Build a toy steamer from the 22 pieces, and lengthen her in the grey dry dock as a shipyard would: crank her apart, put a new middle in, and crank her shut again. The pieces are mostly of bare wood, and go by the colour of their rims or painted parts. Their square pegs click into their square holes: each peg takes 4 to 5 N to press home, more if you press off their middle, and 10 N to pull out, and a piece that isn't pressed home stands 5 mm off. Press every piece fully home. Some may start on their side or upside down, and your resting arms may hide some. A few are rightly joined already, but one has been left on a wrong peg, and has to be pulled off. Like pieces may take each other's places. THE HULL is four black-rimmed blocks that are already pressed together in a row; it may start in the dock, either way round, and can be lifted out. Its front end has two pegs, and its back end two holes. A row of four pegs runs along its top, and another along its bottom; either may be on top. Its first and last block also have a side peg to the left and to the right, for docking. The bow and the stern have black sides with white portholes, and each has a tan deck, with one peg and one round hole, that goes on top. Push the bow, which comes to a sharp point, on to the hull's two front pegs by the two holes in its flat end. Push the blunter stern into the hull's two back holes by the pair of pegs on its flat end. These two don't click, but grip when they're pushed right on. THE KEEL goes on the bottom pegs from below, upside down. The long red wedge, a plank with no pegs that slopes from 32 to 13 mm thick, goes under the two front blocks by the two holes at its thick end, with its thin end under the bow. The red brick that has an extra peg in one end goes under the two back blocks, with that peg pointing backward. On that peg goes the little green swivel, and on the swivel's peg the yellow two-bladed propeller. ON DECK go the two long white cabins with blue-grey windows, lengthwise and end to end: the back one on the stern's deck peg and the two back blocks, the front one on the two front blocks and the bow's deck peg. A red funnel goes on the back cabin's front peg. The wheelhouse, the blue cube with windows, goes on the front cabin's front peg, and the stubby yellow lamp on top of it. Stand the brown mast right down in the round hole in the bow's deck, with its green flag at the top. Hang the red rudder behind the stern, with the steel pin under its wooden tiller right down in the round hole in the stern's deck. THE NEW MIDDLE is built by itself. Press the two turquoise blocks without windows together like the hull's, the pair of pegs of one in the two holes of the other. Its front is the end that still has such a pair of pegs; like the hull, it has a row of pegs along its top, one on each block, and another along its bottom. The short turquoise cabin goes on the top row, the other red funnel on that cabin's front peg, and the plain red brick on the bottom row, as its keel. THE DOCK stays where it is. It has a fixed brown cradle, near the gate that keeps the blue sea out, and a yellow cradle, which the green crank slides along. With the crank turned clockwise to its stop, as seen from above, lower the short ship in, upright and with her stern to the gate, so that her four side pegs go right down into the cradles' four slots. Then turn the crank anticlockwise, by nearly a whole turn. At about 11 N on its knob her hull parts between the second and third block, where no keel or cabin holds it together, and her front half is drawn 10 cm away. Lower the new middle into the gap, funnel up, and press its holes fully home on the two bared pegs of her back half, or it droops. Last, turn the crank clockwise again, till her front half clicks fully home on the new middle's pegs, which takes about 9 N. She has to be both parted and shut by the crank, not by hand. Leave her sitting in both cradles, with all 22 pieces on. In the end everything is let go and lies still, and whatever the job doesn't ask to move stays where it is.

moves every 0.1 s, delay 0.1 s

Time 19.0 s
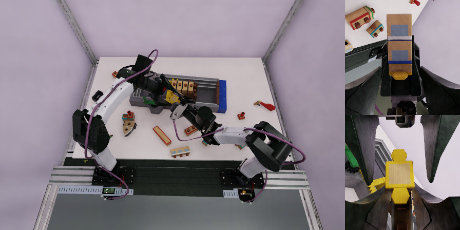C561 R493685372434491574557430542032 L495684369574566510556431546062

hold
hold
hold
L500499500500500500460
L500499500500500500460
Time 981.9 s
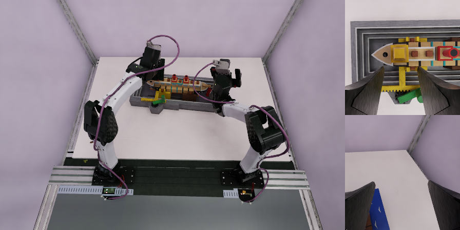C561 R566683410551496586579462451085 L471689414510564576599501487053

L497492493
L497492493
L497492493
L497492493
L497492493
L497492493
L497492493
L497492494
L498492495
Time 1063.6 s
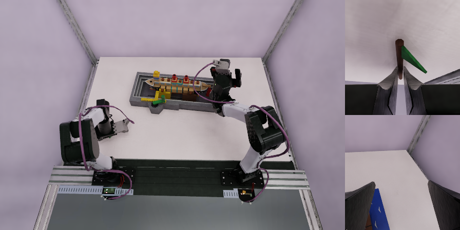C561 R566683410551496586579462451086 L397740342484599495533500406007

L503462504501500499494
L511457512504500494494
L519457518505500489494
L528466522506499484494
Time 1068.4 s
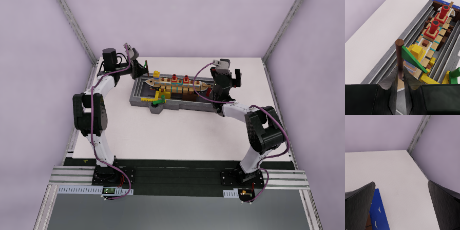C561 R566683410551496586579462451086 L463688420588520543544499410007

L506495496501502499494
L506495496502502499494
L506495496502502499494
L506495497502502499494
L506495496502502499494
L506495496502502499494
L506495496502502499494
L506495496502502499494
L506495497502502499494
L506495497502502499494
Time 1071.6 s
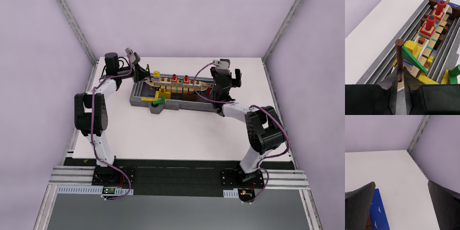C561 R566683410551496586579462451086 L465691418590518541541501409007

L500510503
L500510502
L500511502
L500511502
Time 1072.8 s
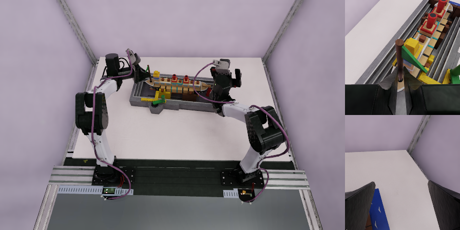C561 R566683410551496586579462451086 L465694418590518540541500409007

hold
hold
L500506501500500501494
L500513502498499501494
L500520503496499501494
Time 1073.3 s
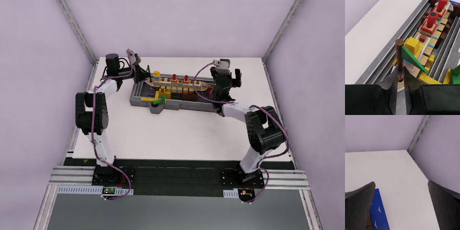C561 R566683410551496586579462451086 L465694418590518540540500409007

L499525503494499501494
L498522503495499501494
L499518502495499501494
L499520502495499501494
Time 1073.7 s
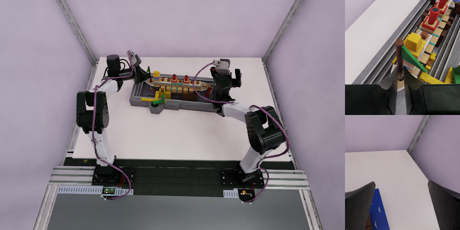C561 R566683410551496586579462451086 L465697419590519539540499408007

L499521502494499501494
L499521502494498501494
L499521502494498501494
L499522502494498502494
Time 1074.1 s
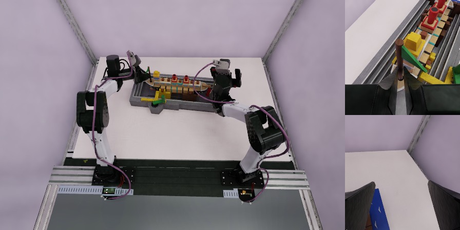C561 R566683410551496586579462451086 L465697419591518538539499408007

L499524503493497502494
L500524503493497502494
L500524503493497502494
L499524503493497502494
L499524503493497502494
L499524503493497502494
L500524503493497502494
L500524503493497502494
L500524503493497502494
L500524503493497502494
L500524503493497502494
L500524502492497502494
L500524502492497502494
L500524502492497502494
L500524503492497502494
L500524503492497502494
L500500500500500500494
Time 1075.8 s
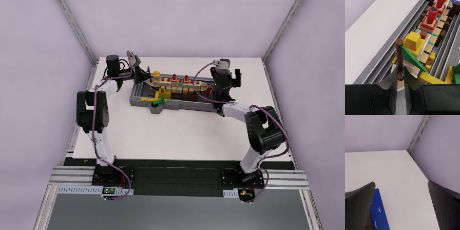C561 R566683410551496586579462451086 L465697419591517537538500408007

hold
hold
hold
hold
L500500500
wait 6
L500503500
L500506501499500500494
L500508501
L500511501497500500494
L500513501497500500494
L500515501496500500494
L500516502496500500494
L500517502496500500494
L500517502495499501494
L500517502495499501494
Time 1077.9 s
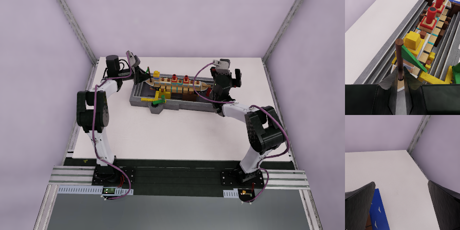C561 R566683410551496586579462451086 L464697418592516536537500407007

L500517502495498501494
L500517502495498501494
L500517502495498501494
L500517502495498501494
L500517502495498501494
L500517502495498501494
L500516502495499501494
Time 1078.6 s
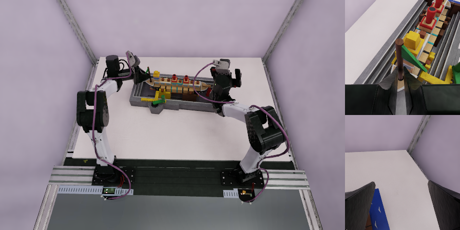C561 R566683410551496586579462451086 L464697418592516536536500407007

L500516502495499501494
L500516502495498501494
L501516501495498501494
L500512501496498501494
L500504500
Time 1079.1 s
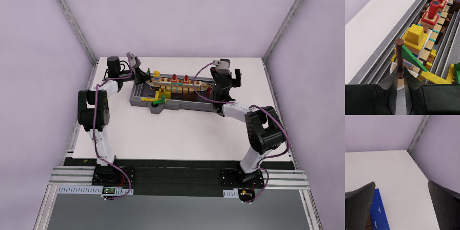C561 R566683410551496586579462451086 L464700419592517536537498407007

L500504501
L500504501
L500504501
L500504501
L500504501
L500504500
L501504500
L500504500
L500504500
L500507500497499501494
L500510500497499501494
L500512500496499501494
L500513501496499501494
L500513501496499501494
L500514501496499501494
L500514501496499501494
L500514501496499501494
L500514501496499501494
L500514501496499501494
L500514500496499501494
L500514500496499501494
L500514500496499501494
L500514500496499501494
L500514501496499501494
L500514500496499501494
L500514500496499501494
L500514500496499501494
L500514500496499501494
L500514500496499501494
L500514500496499501494
L500514500496499501494
L500514500496499501494
L500514500496499501494
L500514500496499501494
L500510500497499501494
L500507500498499500494
L500504500499500500514
L500501500500500500508
L500501500500500500522
L499494499502500500513
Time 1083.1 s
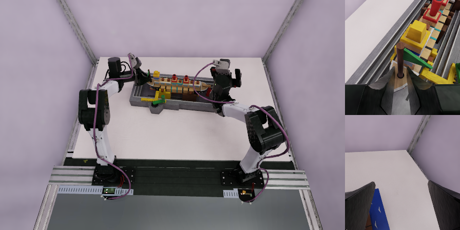C561 R566683410551496586579462451086 L465704419591519536537494407018

L495486499504500500511
L493485499504500499500
L486483495504501499500
L479481493505501499500
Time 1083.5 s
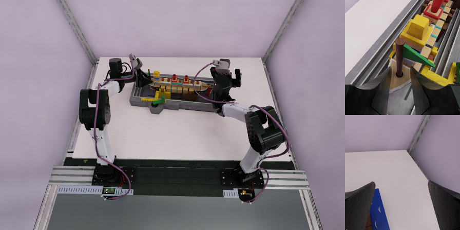C561 R566683410551496586579462451086 L465705419591520536538494408029

L481481492505501499500
L478478491505501499500
L480473490506502498500
L481473489506502498500
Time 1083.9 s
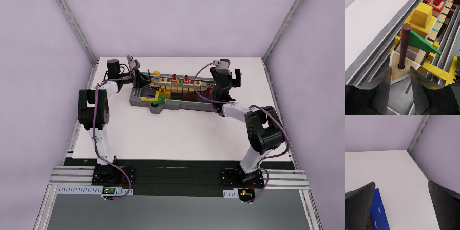C561 R566683410551496586579462451086 L461706418591521536538493408029

L481472489506502498500
L484472489506502498500
L487471489506503498500
L488469489507503498500
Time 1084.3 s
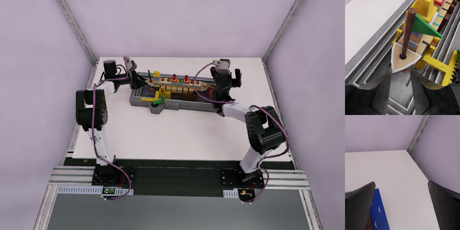C561 R566683410551496586579462451086 L457707417590522537540492409029

L488467490508503498500
L488465491509503498500
L490466492509503498500
L493467492508504497500
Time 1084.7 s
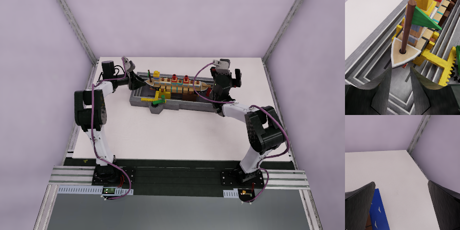C561 R566683410551496586579462451086 L455707416590523537540492409029

L495468493508504497500
L495467493508504497500
L495467494509503497500
L495467495509503497500
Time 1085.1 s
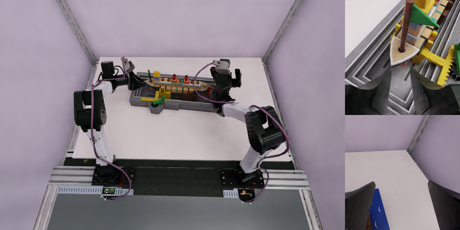C561 R566683410551496586579462451086 L455707416590523536539491408029

L495467495509503497500
L495467496509503497500
L495467496509503498500
L495467496509503498500
L495466496509503498500
L495466496509502497500
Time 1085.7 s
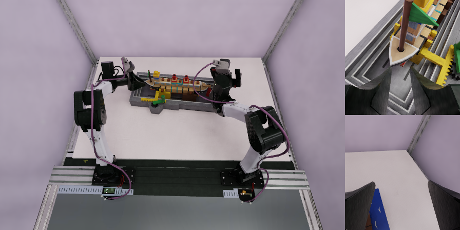C561 R566683410551496586579462451086 L455708415590523536539491408029

L495465497509502497500
L495465497509502497500
L495465497509502497500
L500500500500500500500
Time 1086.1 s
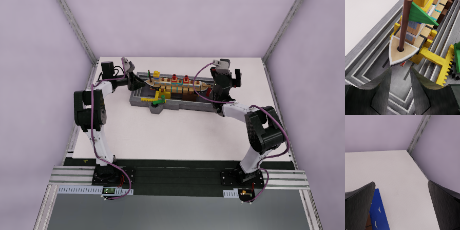C561 R566683410551496586579462451086 L455708415590523536539491408029

hold
hold
L498495500
L498490500
L498488500503501499500
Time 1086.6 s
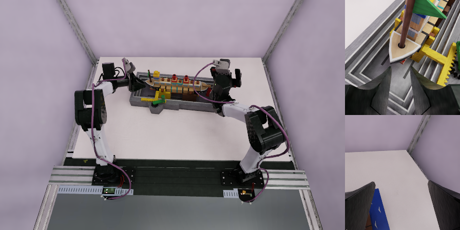C561 R566683410551496586579462451086 L455710415590525536540488409029

L498489500503501499500
L498491500
L500496500501500500500
L500498500
L500498500
L500498500
L500497500
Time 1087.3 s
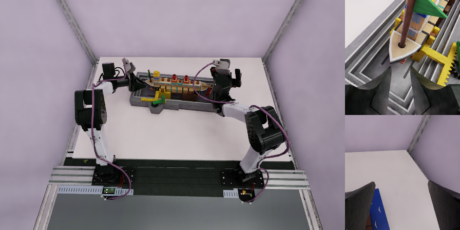C561 R566683410551496586579462451086 L455711415590525536540488409029

L500497500
L500497500
L500497500
L500497500
L500497500
L500498500
L500498500
L500498500
L500498500
L500498500
L500498500
L503490501502501499500
L506483501504501498500
L510473503506502498500
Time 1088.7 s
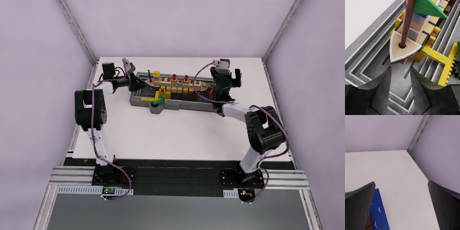C561 R566683410551496586579462451086 L455710416590525537540489409029

L513463504508503497500
L513459504509503497500
L513453504510503497500
L513453504511503497500
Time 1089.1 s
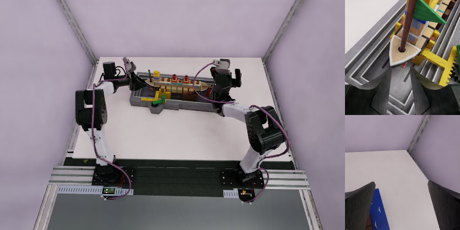C561 R566683410551496586579462451086 L456709416590524537540488409029

L513453504512503498500
L513453504513504498500
L513455504514504499500
L511456503514505499500
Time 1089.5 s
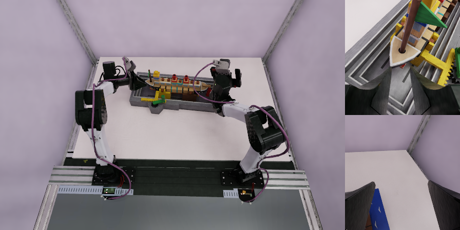C561 R566683410551496586579462451086 L456708417590523538541487410029

L509460501513505499500
L503465499511505499500
L496470498510503499500
L492473499509502499500
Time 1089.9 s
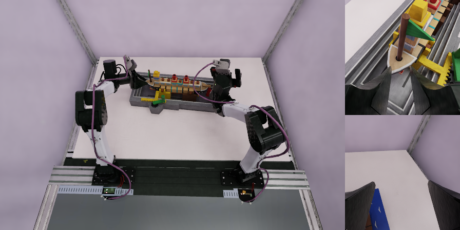C561 R566683410551496586579462451086 L459705416591521536538491408029

L491474498508502499500
L488477497507501499500
L487479496506501500500
L489481495506501500500
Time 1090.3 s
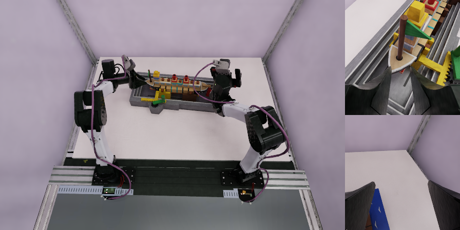C561 R566683410551496586579462451086 L457703416591519536538493408029

L491482494505501500500
L492483494504502500500
L494484494503501500500
L495485494503501499500
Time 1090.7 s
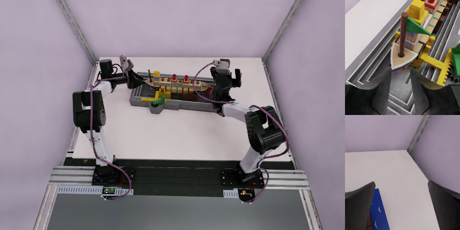C561 R566683410551496586579462451086 L455703415591519536538495407029

L496483496503501499500
L496483496503501499500
L496482497504501499500
L496482497504501499500
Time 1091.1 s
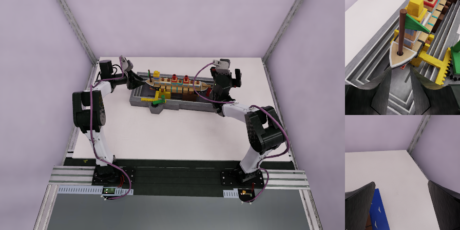C561 R566683410551496586579462451086 L455703415591519535537494407029

L496482497504501500500
L496482497504501500500
L496482498504501500500
L496482498503500499500
L496482498503500499500
L496482498503500499500
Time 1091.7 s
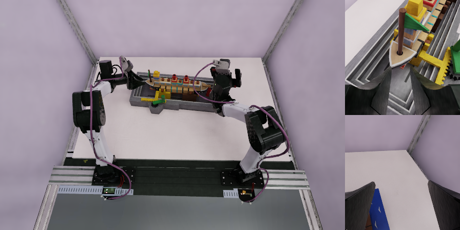C561 R566683410551496586579462451086 L455703415592519535537495407029

L496482498504500499500
L496482498504500499500
L496482498503500499500
L496482498503500499500
L496482498503500499500
L496481498503500499500
L496482498
L489471492
L481461486502500500500
L472450478
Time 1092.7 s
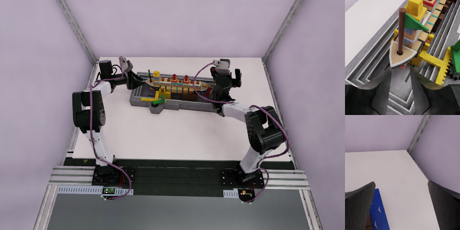C561 R566683410551496586579462451086 L453702414591520536538494408029

L468441474501501500500
L474445477502502500520
L482455479501503499520
L493472481499503499515
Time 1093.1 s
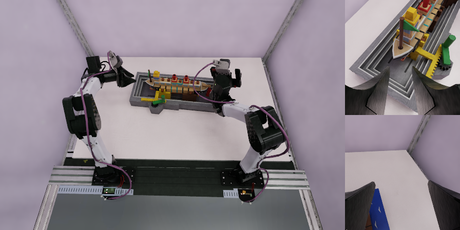C561 R566683410551496586579462451086 L444689410590520538539497408049

L499482485499503498500
L500483489
L499481493502502498500
L499480494503501499500
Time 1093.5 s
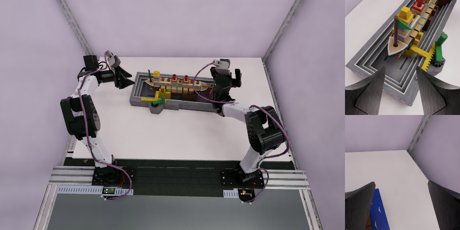C561 R566683410551496586579462451086 L444690408591521536538493408050

L499480495503501499500
L499479496504501499500
L499479496504501499500
L499479496504501499500
L499479496504501499500
L499479496504501499500
L499479496504501499500
L499479496504501499500
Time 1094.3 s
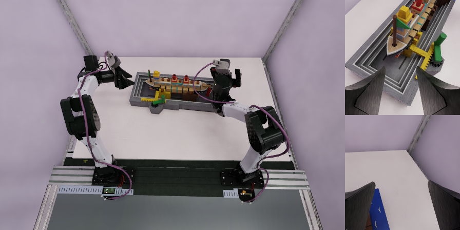C561 R566683410551496586579462451086 L444690407591522536538492408050

L499480497504501499500
L498483498504501499500
L499491499
L499498500
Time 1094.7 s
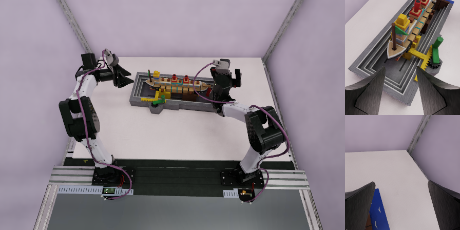C561 R566683410551496586579462451086 L443685406591520536537496407050

hold
hold
hold
hold
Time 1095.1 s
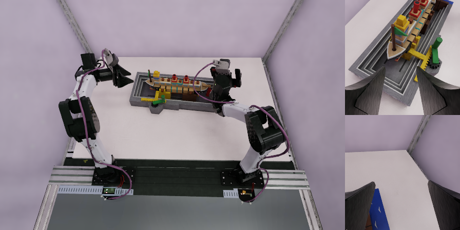C561 R566683410551496586579462451086 L443685406591519536537496407050

hold
hold
L500502500
L500502500
L500503500
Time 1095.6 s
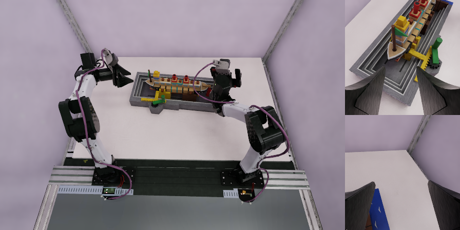C561 R566683410551496586579462451086 L443684406591519536537496407050

L500503500
L500503500
L500503500
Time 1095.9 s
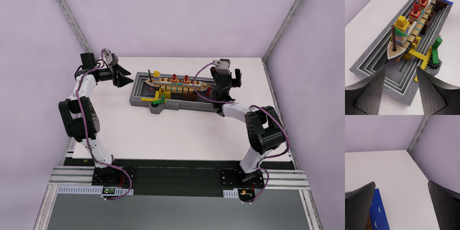C561 R566683410551496586579462451086 L443684406591519536537496407050

done
